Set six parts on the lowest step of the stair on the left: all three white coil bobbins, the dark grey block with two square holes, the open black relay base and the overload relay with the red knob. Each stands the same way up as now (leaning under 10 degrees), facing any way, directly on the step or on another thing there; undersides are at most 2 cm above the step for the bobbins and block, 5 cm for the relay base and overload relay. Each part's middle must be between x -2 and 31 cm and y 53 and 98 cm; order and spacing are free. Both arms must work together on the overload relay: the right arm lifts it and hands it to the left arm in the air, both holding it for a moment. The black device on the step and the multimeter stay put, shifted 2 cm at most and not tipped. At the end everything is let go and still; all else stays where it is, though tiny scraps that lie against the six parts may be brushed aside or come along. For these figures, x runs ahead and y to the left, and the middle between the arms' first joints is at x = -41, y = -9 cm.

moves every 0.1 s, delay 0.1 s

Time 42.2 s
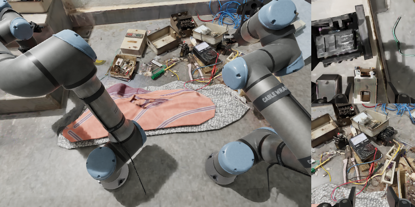C560 R576643402503582557600500494049 L344687423502600500600498491054

R451578574508512499500 L591476531500461501500
R451579574508512499500 L601492534500459501500
R451580574508512499500 L605509535500458501514
R451580574508512498500 L606521535500457501514
R451580574508512498500 L605531535500457501514
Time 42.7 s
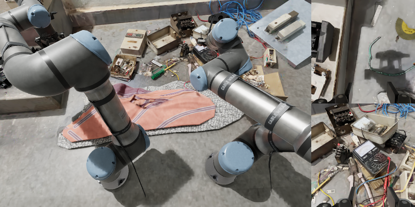C560 R559669427513577563598500480049 L373681434501600500594499535054

R451580574507512498500 L604539535500457500514
R450579575508513498500 L602544534501457500506
R450579575508513498500 L601549534500457500500
R454582573507512498500 L601552533500457500500
R457585570507511497500 L601553533500457500500
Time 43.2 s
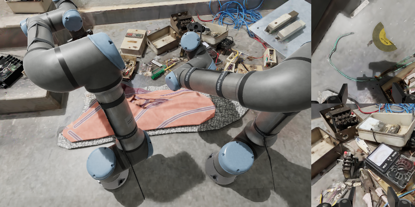C560 R544692450523572566594500467049 L403692446500600501569499573068

R469583559505508498500 L600554533500457500500
R478579548504506498500 L598556532500457500500
R488559532502503499500 L581558526500467500500
R494539519 L565559521500476500500
R498522510 L543546513500486501500
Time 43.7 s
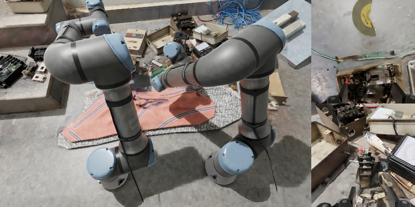C560 R536713464529568567592500461049 L429707455500600501537499593068

R500511505 L526532507499492501500
R500505503 L514520503499496501500
R500502502 L507511501
L503506500
L502504500
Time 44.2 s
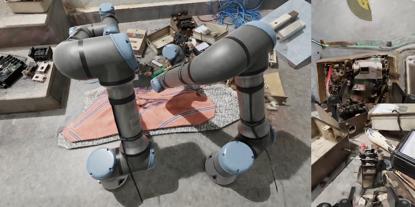C560 R536717466529568567592500461049 L437716458499600501527500596068

L501502500
hold
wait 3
R503508509 L499510499500501499500
R505515518500501500500 L499521499501502499500
R508524526 L499530499
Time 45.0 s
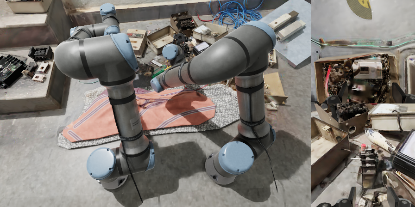C560 R536718467529568567592500461049 L438717458499600501527500596068

R511530531 L499536499
R511529529 L499534499
R511527526 L499532499
R509522521 L499526499
R507518516 L499520499
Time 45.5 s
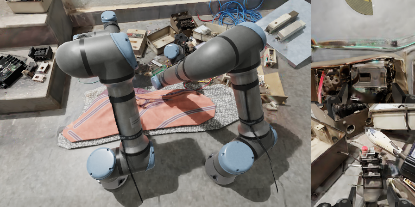C560 R539726476530568567592500460049 L437728457500600501529499596068

R504512511 L500514500
R502508507 L500508500
R501505504500500501460 L500505500500500499460
R500503502500500501460 L500502500500500499460
R500502501500500500460 L500501500500500499460
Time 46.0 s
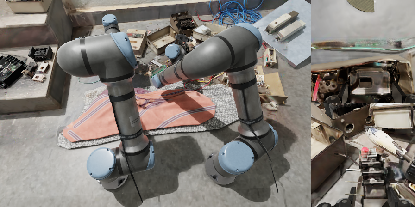C560 R540728478530568567592500460049 L437731457500600501529499596068

hold
R500501500500500500460 L499501500499500500460
R500500499500500500471 L499501499499500500460
R500500499500500500472 L499501499499500500460
R500500499500500500472 L499500499
